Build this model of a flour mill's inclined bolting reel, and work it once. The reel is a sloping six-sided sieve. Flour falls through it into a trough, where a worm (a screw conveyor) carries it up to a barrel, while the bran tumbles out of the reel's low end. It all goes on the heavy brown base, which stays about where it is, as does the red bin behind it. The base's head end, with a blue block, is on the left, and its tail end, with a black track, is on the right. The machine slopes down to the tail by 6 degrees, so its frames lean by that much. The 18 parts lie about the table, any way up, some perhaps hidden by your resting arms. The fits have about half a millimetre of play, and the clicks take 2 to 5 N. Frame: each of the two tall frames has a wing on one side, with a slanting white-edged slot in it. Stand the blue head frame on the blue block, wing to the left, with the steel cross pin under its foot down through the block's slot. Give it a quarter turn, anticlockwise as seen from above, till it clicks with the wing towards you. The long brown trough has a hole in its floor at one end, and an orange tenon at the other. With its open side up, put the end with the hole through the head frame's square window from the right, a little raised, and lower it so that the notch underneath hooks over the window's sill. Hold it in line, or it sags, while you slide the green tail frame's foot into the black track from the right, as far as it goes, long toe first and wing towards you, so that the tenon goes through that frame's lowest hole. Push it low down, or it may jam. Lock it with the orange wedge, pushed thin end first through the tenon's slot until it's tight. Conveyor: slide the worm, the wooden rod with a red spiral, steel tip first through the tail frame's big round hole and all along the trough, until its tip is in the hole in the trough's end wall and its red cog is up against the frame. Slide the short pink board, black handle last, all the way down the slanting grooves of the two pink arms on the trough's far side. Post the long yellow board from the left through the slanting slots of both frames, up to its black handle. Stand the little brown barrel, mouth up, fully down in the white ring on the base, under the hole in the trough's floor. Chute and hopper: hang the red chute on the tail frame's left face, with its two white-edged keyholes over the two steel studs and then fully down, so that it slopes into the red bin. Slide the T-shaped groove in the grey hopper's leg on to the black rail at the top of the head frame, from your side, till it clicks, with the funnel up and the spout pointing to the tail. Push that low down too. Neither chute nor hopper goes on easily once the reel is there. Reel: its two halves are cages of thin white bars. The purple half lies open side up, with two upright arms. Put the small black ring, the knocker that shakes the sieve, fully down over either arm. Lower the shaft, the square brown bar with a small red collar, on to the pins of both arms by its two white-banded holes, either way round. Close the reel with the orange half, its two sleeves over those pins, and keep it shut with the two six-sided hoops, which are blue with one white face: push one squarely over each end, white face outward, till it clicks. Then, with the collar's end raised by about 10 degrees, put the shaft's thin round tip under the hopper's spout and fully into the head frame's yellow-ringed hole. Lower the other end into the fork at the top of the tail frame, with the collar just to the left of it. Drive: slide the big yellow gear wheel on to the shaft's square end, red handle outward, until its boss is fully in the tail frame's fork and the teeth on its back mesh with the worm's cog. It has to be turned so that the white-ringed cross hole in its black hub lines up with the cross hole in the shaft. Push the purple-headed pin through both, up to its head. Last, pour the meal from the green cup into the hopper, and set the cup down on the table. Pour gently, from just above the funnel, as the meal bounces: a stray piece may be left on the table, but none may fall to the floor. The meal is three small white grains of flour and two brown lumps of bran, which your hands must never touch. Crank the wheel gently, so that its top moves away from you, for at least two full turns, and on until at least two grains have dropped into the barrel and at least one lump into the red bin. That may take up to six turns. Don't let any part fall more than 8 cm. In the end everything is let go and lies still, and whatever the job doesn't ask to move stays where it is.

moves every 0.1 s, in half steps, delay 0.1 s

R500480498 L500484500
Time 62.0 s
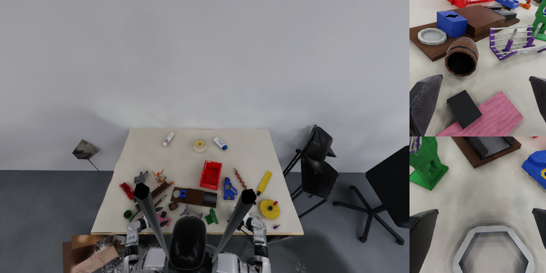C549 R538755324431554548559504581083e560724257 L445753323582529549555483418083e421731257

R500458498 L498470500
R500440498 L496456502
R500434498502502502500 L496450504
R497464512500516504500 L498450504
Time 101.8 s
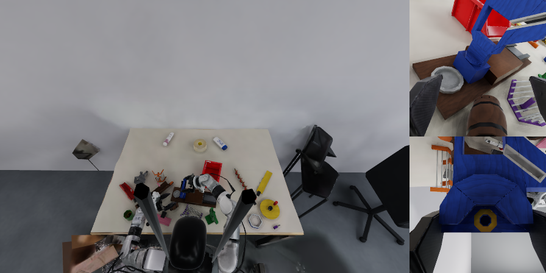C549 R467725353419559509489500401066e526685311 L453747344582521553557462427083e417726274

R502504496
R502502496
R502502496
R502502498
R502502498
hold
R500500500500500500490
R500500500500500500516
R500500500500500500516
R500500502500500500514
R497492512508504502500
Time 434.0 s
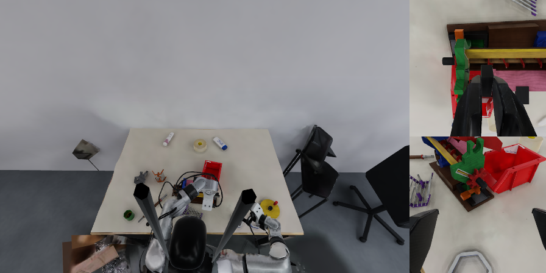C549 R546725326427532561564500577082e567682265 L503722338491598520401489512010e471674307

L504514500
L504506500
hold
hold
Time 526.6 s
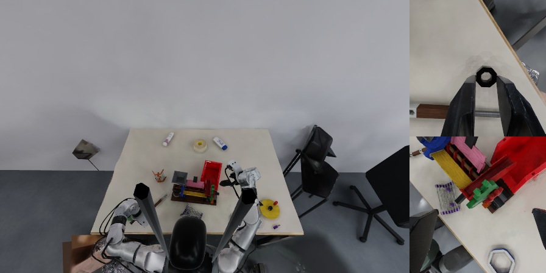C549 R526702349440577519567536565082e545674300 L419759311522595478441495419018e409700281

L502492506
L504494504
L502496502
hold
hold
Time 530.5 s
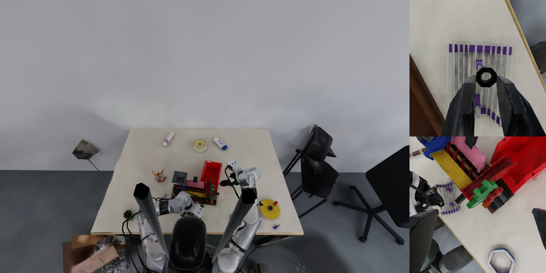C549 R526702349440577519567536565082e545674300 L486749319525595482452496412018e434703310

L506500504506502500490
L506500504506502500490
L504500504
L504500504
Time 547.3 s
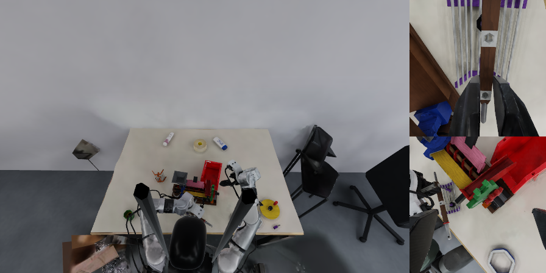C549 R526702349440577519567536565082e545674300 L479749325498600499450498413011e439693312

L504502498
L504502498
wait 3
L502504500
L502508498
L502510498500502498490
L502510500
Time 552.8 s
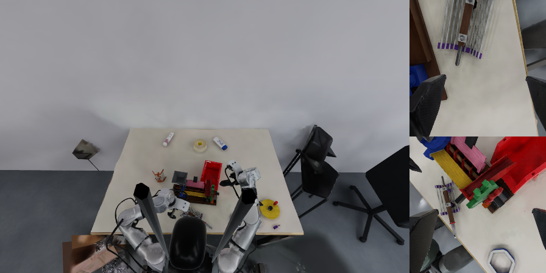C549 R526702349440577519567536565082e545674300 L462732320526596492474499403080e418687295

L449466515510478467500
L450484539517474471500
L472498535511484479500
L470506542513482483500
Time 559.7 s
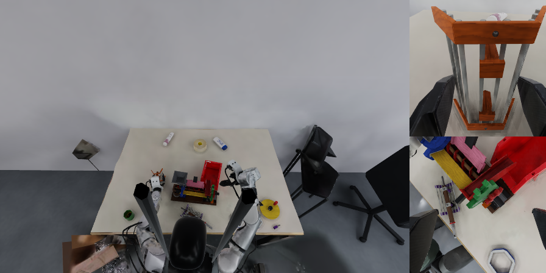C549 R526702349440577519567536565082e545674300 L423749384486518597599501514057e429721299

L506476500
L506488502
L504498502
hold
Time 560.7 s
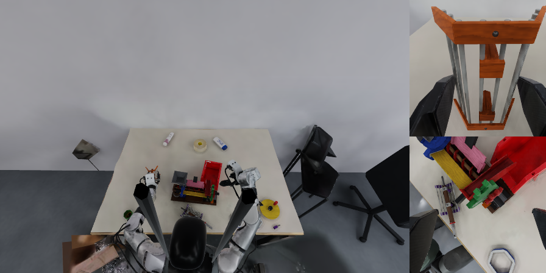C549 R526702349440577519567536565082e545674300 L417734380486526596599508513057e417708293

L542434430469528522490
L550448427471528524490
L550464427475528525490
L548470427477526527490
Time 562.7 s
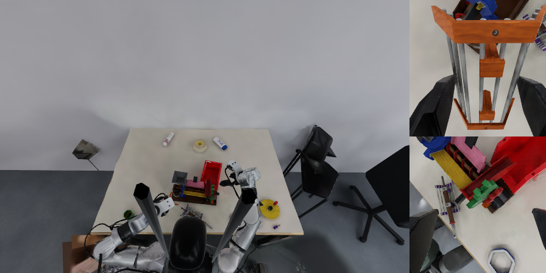C549 R526702349440577519567536565082e545674300 L451727327522582554540543419057e411683275

L517546475479528529490
L519546483481530527490
L521546489481530525490
L532544494479530521490
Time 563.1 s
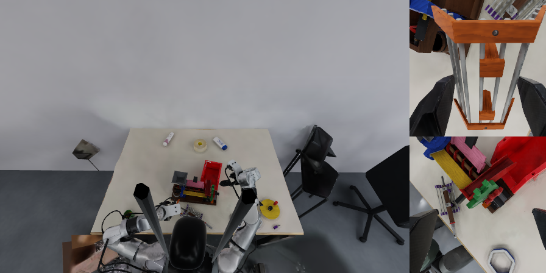C549 R526702349440577519567536565082e545674300 L457734323520590538516536408057e413688288

L540540500479532519490
L544540504479530519490
L544540506479530519490
L548540504479530521490
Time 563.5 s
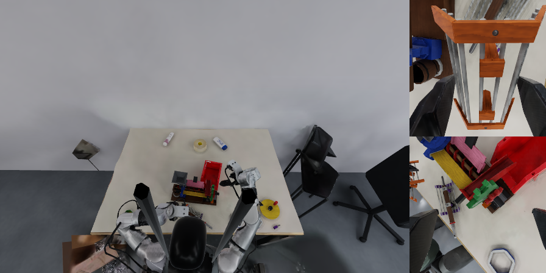C549 R526702349440577519567536565082e545674300 L466740322517596522492523403057e421691300

L546538506481530523490
L528528505489520515490
L522524507491518516490
L524522507493520518490e549486526
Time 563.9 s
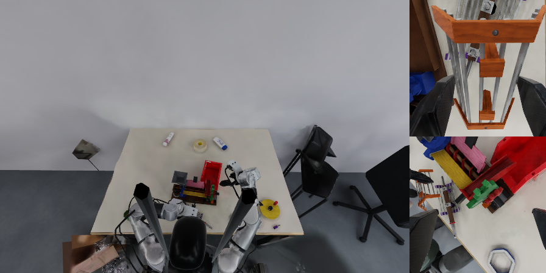C549 R526702349440577519567536565082e545674300 L472745322509599510475512404057e431689308

L528518507495520516490
L518518505495516518490
L516516505497516518490
L518512509501518518490
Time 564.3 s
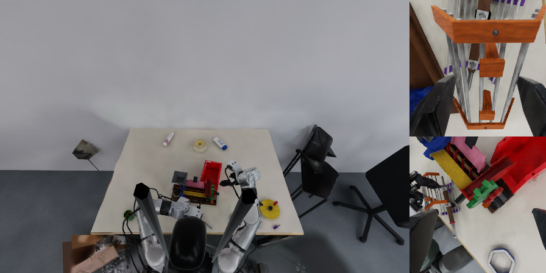C549 R526702349440577519567536565082e545674300 L477748322499600506461505408057e439687311

L512510509501512514490
L512508509501512514490
L512508509501514516490
L514508509503516518490
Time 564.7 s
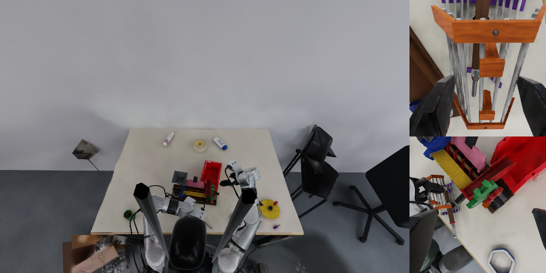C549 R526702349440577519567536565082e545674300 L479749322489599505454500411057e446686313

L512508509503514516490
L508504508502508508490
L502502508
L502500506
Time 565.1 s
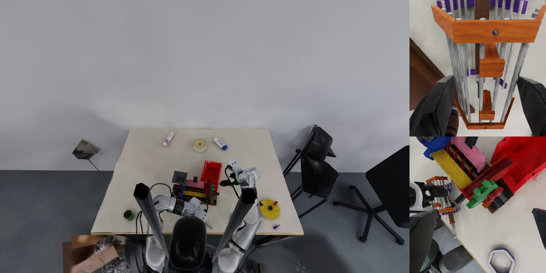C549 R526702349440577519567536565082e545674300 L480750322483598506449496414057e451686314

L502500508
L504500506
L504500506
L502500504
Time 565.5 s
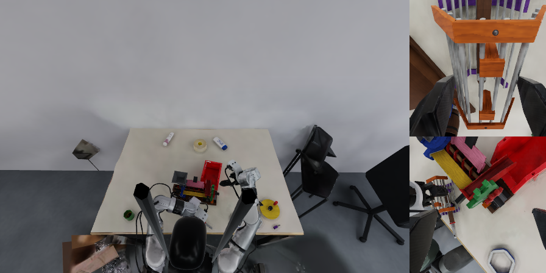C549 R526702349440577519567536565082e545674300 L480750323483598507448497414057e451686314

hold
hold
hold
hold
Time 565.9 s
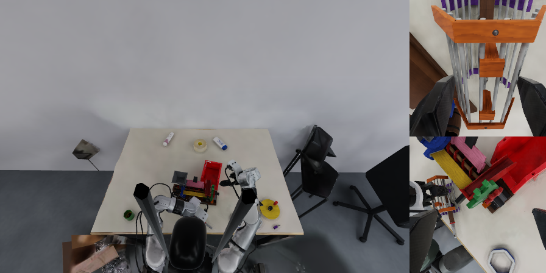C549 R526702349440577519567536565082e545674300 L480750323483598507448498415057e451686314

L502504500
L502508500
L502510500
L500510500500500502490
L500510500
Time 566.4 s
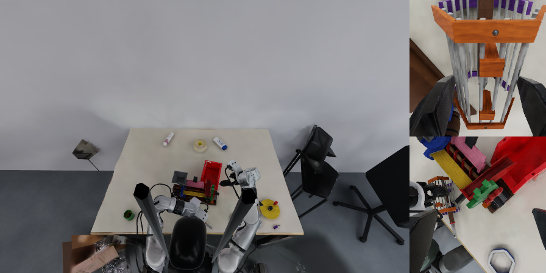C549 R526702349440577519567536565082e545674300 L481752323483598506448497415057e452687314

L498510502
L496510502
L496508502
L498508500
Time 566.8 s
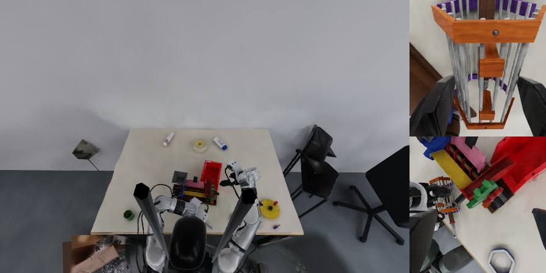C549 R526702349440577519567536565082e545674300 L481753323483598506448497414057e452688314

L498508500
L498508500
L498508500
L498508500
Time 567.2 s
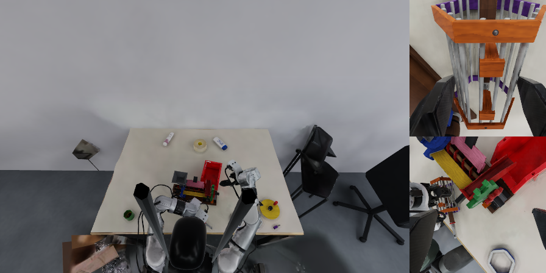C549 R526702349440577519567536565082e545674300 L481754323483598507448497414057e452689314

L498508500
L498510500
L498510500
L498510500
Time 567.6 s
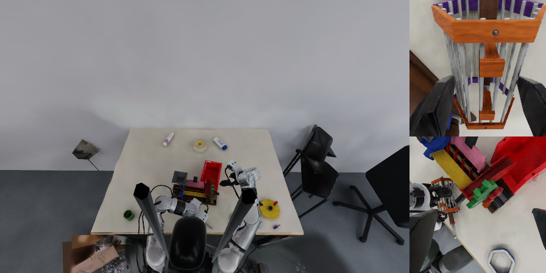C549 R526702349440577519567536565082e545674300 L480755323483598507449497414057e452690314

L500508500498500502490
L500506500
L498504500
L500500500
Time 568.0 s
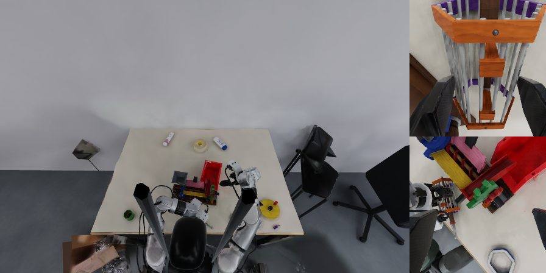C549 R526702349440577519567536565082e545674300 L481756323482598506449496414057e453690315

hold
hold
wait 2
L500500500
L500500500500500500514
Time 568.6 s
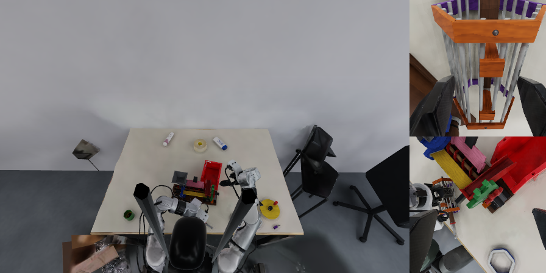C549 R526702349440577519567536565082e545674300 L481756323482598506449496414057e453690315

L500500500500498498510
L500500500500498498508
hold
hold
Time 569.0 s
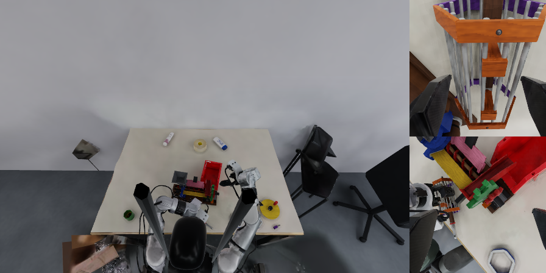C549 R526702349440577519567536565082e545674300 L481756324482598506449496414066e453690315

hold
hold
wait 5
R520522493500504496500 L502486498
R539544486502510492500 L504474498
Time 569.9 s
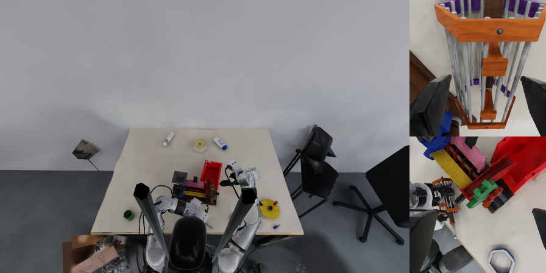C549 R527703349441578520568535565082e547674299 L481756324483598506450497414066e453689314

R549560479501510490500 L506464498
R523540487502504494500 L506474498
R515540481500500496500 L504474498
R519548473 L506470498500502502500
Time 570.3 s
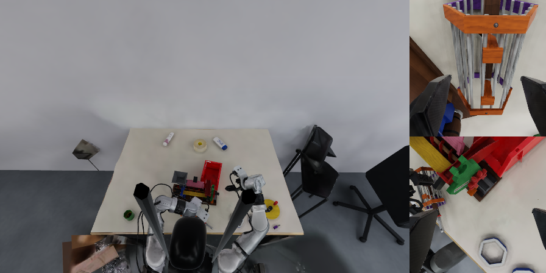C549 R535712346447581523573531561082e554678294 L482751323483598506449496414066e453686314

R524562463498498498500 L508462498
R509540476 L506474498
R503536474500492500500 L504488498
R508544464500494500500 L500496500
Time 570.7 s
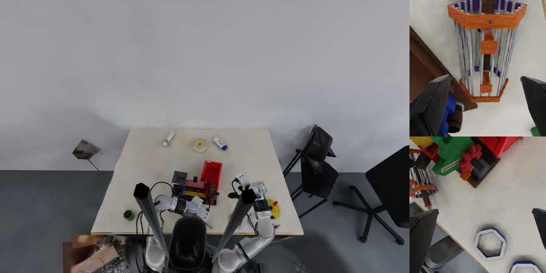C549 R539721341448583521573531560082e560681289 L482747323482598506449496414066e453683313

R516556451498494500500 L500496500
R502536468500494502500 L502496502
R504532470510498497500 L502496502
R514538461518502493500
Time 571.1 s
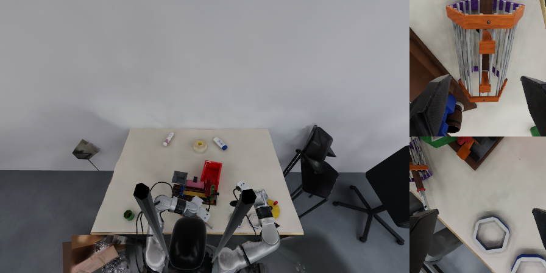C549 R542730333449584519573531561082e563683282 L482746323482598506449496414066e453683313

R514536459518504493500
R509528474524508491500
R515526485529516486500
R521542475523520483500
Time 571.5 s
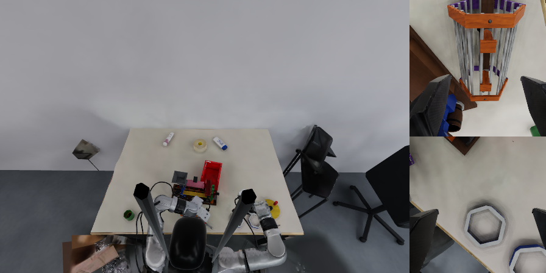C549 R547737327458585533580517558082e566682272 L483746323482598506449496414066e453683313

R512558469515516485500
R508564466509516486500
R507546476507512490500
R503536476504510494500
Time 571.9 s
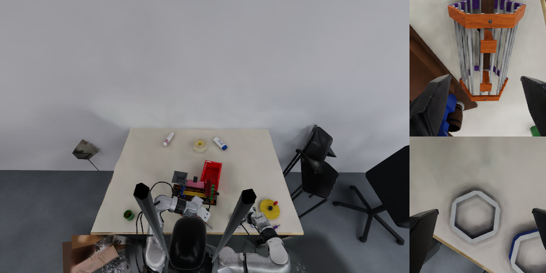C549 R549747321469585542586505552082e566681266 L483746323482598506449496414066e453683313

R503532476502510494500
R503532472500510494500
R501528476502508496500
R501524478500508498500
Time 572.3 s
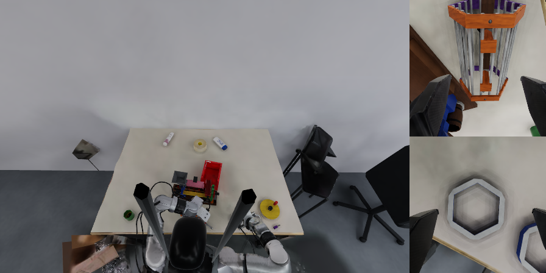C549 R550752318474586545588501547082e566681265 L483746323482598506449496414066e453683313

R503520480500506496500
R503516482500506496500
R503516482
R503516482498504498500
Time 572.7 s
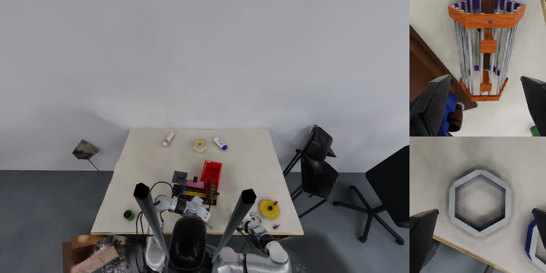C549 R549755316477585547589500545082e566681264 L483746323482598506449496414066e453683313

R505518482498504496500
R503514486
R501510490
R500506492
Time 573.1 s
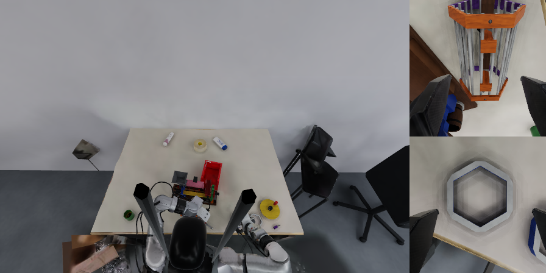C549 R550756315479586547590498543082e566681264 L483746323482598506449496414066e453683313

R499506490
R499504490
R499504490
R502502494
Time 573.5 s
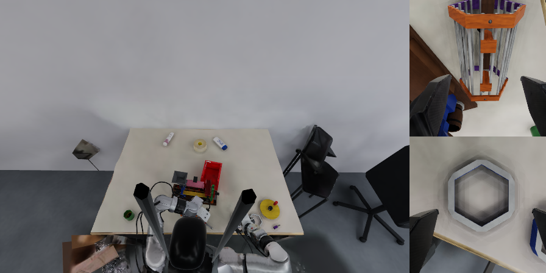C549 R550757314479586546590499543082e566681264 L483746323482598506449496414066e453683313

R504502498
hold
hold
hold
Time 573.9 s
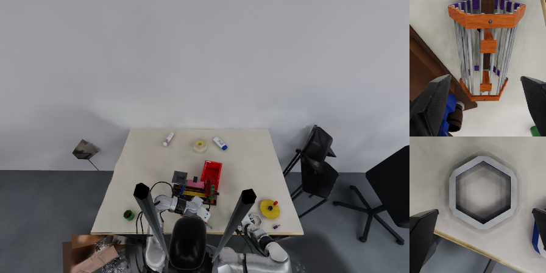C549 R550757313479586546590499543082e566682265 L483746323482598506449496414066e453683313

hold
R496514508500500502500
R491528516500500504500
R491536520
R497534518
R499526514
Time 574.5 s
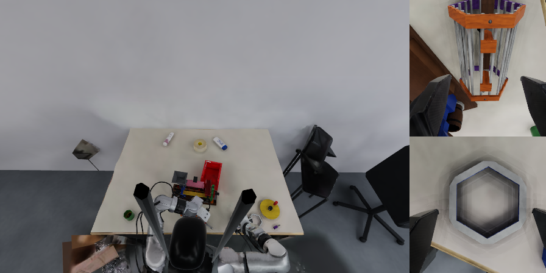C549 R548762316477586546590500545082e567685269 L483746323482598506449496414066e453683313

R499522512
R500512506
R500506502
R502502500500502500460
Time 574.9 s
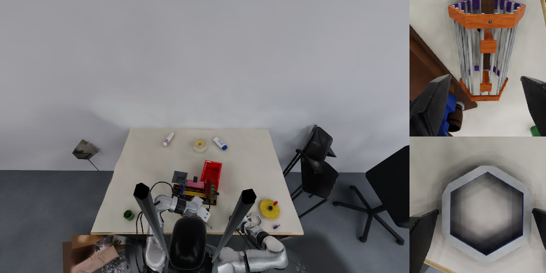C549 R548764318477586546590500544082e567687271 L483746323482598506449496414066e453683313

R502502500500502500460
R500502500500502500460
R500502498498502500460
R500502498498502500460
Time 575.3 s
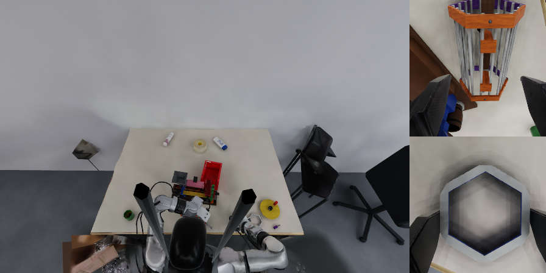C549 R548764318478586547590500544072e567687271 L483746323482598506449496414066e453683313

R500492498
R500482498
R500468500
R496458502
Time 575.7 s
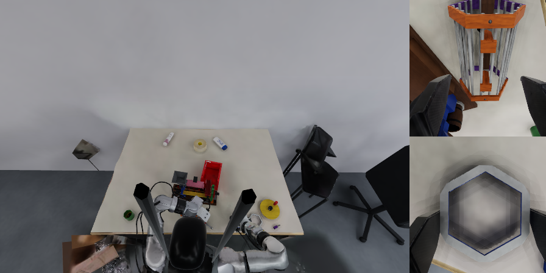C549 R549762317479587546591499542072e567686270 L483746323482598506449496414066e453683313

R494468504
R494484502
R494494504
R496494506
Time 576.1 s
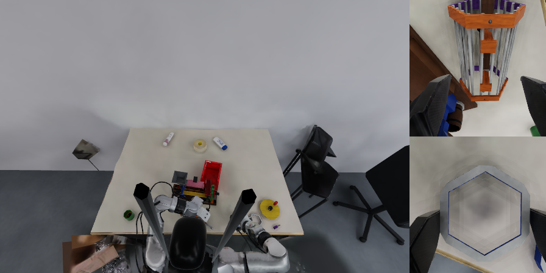C549 R549759317479587545591500542072e567684268 L483746323482598506449496414066e453683313

R496494506
R496494506
R496496504
R498496502
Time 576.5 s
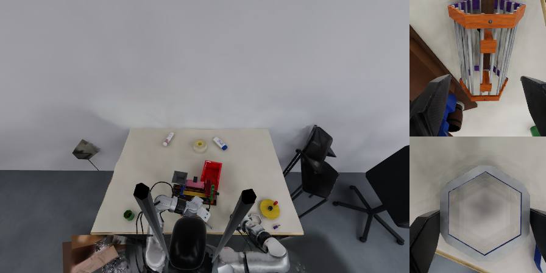C549 R548759318479586546590500543072e567684268 L483746323482598506449496414066e453683313

hold
hold
hold
hold
L504498496500498500516
